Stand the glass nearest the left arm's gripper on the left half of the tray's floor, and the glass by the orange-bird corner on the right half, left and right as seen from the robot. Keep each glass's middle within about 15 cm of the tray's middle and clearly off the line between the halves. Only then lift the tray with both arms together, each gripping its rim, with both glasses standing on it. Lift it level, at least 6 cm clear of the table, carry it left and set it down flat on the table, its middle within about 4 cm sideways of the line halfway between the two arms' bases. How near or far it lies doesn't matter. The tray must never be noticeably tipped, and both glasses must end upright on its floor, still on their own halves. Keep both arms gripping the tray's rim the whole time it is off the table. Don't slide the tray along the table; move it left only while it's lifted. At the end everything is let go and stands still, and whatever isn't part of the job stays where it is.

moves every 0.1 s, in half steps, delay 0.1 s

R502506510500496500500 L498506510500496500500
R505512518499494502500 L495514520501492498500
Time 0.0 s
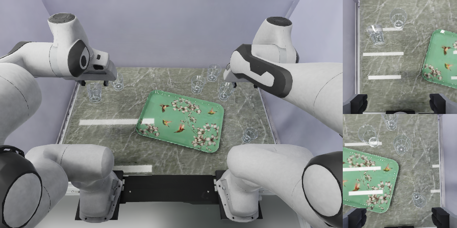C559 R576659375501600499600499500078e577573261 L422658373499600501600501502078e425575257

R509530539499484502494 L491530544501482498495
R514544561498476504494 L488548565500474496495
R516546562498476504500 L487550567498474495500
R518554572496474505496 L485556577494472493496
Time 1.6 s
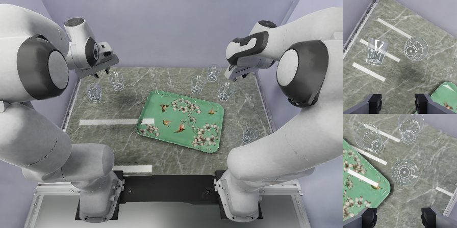C559 R585687411494600496586507551044e578570315 L415685412506600505583492555048e422571311

R516590571498474504500 L487592577500470496500
R515590564498478504500 L487592571500472496500
R515570549498486504500 L490572555500480496500
R512564541499488502500 L490564546500482496500
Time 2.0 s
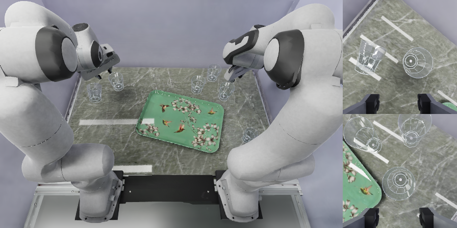C559 R586698419493600494580509560048e578575328 L413697420506600506576491564048e421575324

R511554534499490502500 L491556540500484496500
R508550530501490503500 L492550536502484496500
R506546525500490504500 L492548532501486498500
R505540522500492504500 L494542528501488498500
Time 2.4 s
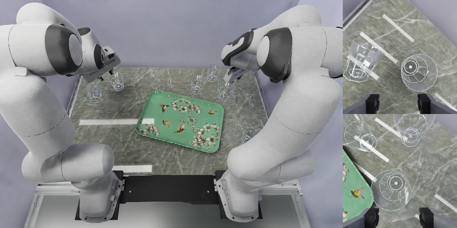C559 R587704422494600493577509563048e577579335 L413703424507600507573491568048e420579331

R506536520501494503500 L496538524501490498500
R503526517 L495528520501492498500
R502524514501496503500 L496526518501492498500
R502524514501494503500 L496524518501492498500
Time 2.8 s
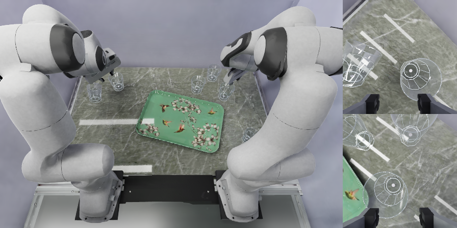C559 R588708424494600493576509565048e578581338 L412707426507600506571491570048e420581335

R502526514501494503500 L496526518501490498500
R502528514501494503500 L496528518501490498500
R503524512 L497524516501492498500
R502520510 L498520514501494498500
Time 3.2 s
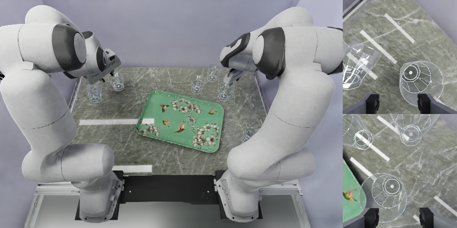C559 R588710425494600492574510566048e578582340 L412709426507600507570491571048e420582336

R503514508 L499514513501494498500
R501512507 L497510512503494499500
R501510507 L498510510503494499500
R501510507 L498510510
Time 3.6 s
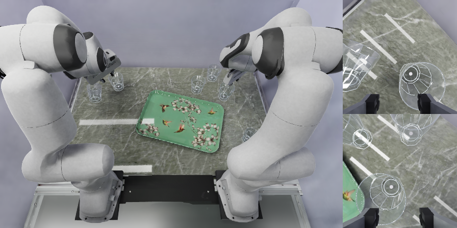C559 R588710425494600492574510566048e578583341 L412710427507600507569490572048e420583338

R502510505 L499510508
R503508503 L499508506
R501504503 L500504504
hold
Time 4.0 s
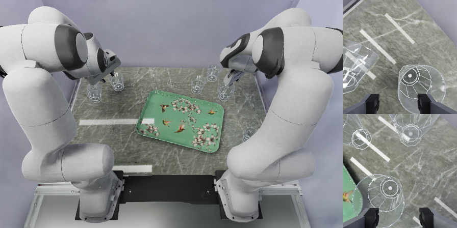C559 R588712426493599493574510567048e578583342 L412711428507599508568489573048e420584339

hold
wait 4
R500510500 L502512496
R502524501 L504524495
R502544501 L507548494
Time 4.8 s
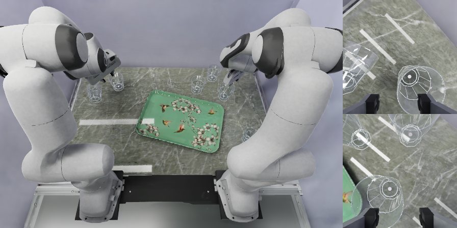C559 R588712426493599493574510567048e578584343 L412712428507599508567489573048e420585340

R502560501 L511566496
R500554500500500500494 L511560496498502499495
R501540503500500500494 L509546500498502499495
R500522504 L507526503
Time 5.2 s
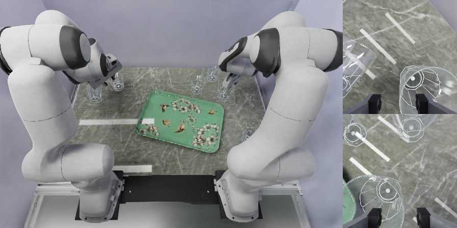C559 R588719425493599493574510567039e578586346 L412720427507600507567490574039e419587343

R501508507 L506510507
R500504504502500501495 L506504507503502499495
R500504504502500501495 L504504506503502499495
R501504503500500500461 L505504504501502498462
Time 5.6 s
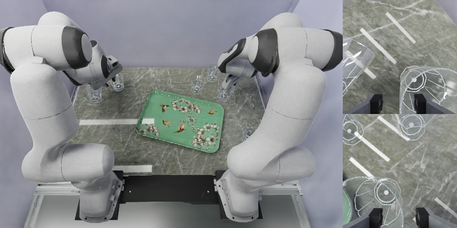C559 R588720426493599493574510567031e578587347 L413721428507599507567490574031e419588345

R501504503500500500469 L505504502501504498469
R502504501500500500481 L504504502501504498481
L504504502
R502504501 L502504501
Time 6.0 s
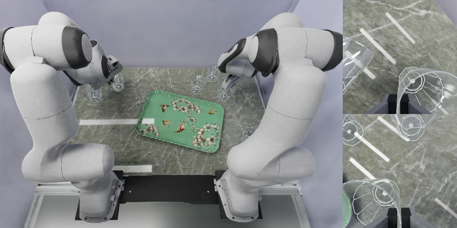C559 R588720426493599493574510567004e578588347 L413721428507599508567490574004e419589345

R500504500 L500504500
R500492500 L498492499
R500480500 L498480499
R500450500 L498448499
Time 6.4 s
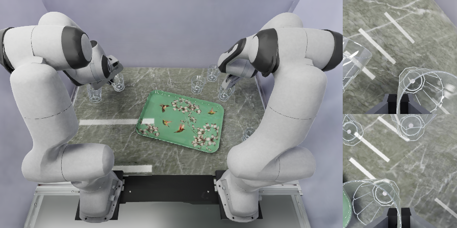C559 R588720426493599493574510567004e579587347 L413721428508599508568489573004e419588344

R500418500 L498418499
R500410496 L499410497
R500408489 L500410491
R503430484 L498432486
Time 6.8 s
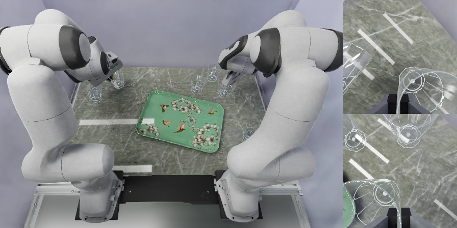C559 R587713428492600495574509567004e579585344 L414713430508599509568487572004e420586342

R505454480 L497456483
R505472478495500498496 L496474480
R504482476493500497496 L495482478495498502497
R504482476493500497496 L495484478495498502497
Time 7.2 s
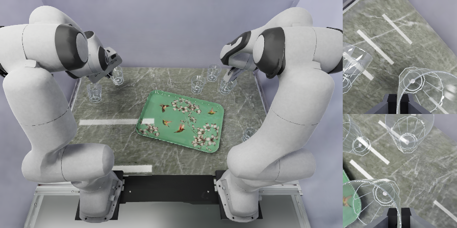C559 R588709429491600496573509567004e579583342 L414710431509599510568487572004e420584339

R504482477493500497496 L495484478
R504482482 L498484481
R500482485 L499484487
R498488490 L501488492
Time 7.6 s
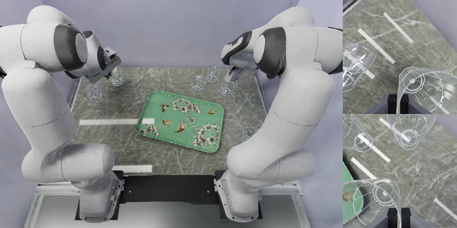C559 R589708427492599493573511567004e579582341 L413708429509599508568488573004e420583337

R496494494 L502494495
R495500498
R496504500 L502504501
R499504502 L499506502
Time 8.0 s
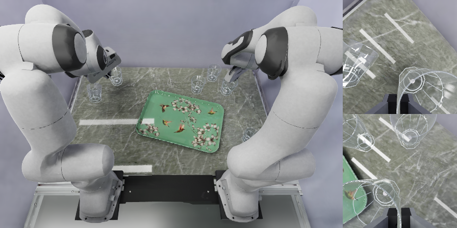C559 R588707425492599493574511567004e579581339 L413707427508599508568489573004e420582336

R501504503 L498504504
R503502503 L498504505
R502502505 L498504505
R502502505 L500504504
R500504504 L500504504
R500504504 L500504504
R500502504 L500504504
R496502500 L510504498
R488502497502496501496 L520504489500498500497
R475502487502492501496 L542502471500492500497
R464502477502488501496 L561502453502488501497
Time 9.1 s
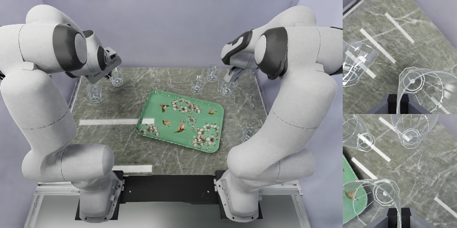C559 R587707425493599492573511567004e578581339 L415708427508599507567490574004e421581336

R462502472502486501496 L561498448502490501497
R455498464502484501496 L565492439504488502497
R451494458504480500496 L565486433504488502497
R445492453506478501496 L568482428504486502497
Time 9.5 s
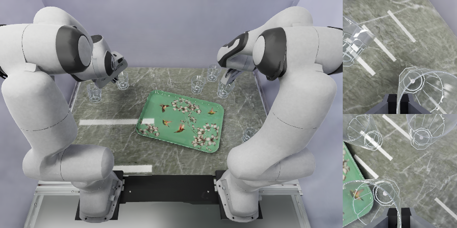C559 R581708422494599490569512571004e577580338 L425710420507600506562491578004e424580334

R458490461505482502496 L549482441504490500497
R457490459505482502496 L551482442504488500497
R456490456505480502496 L552484438504488500497
R449492453505478502496 L564486432504486500497
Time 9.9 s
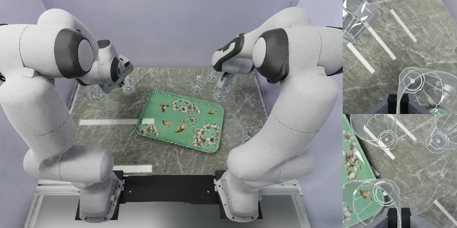C559 R574708417494599490564512576004e575578335 L434709413506600507558491581004e427577329

R460492462505482502496 L549486445504490500497
R457490459505480502496 L552486443504490500497
R455490458506478501496 L554486439504488500497
R449490453506476501496 L564488432504486500497
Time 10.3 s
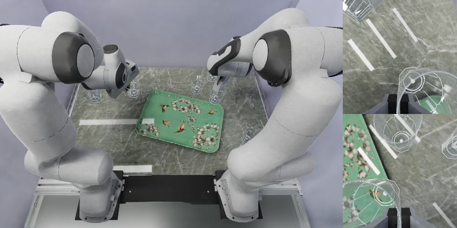C559 R568708412495599489558512581004e573577332 L443709406506600507554491584004e430576325

R460492462505482502496 L549488445503490499497
R459492459505482502496 L552488443503490499497
R457492459505480502496 L553488441504488500497
R451492454505476502496 L562488436504486500497
